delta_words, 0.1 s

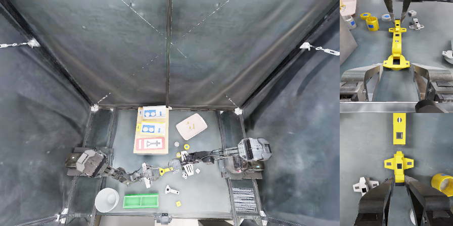R 104 1102 138, -38 92 -11, -26 1 97, 14. L -42 1117 101, 82 51 24, 27 1 -96, 49. Camera 1135, 2 90 44, 100 -3 0

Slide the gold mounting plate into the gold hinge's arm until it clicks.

R left 4 down 4 near 2 tipleft 1 close 14 L right 0 tipaway 0 close 42
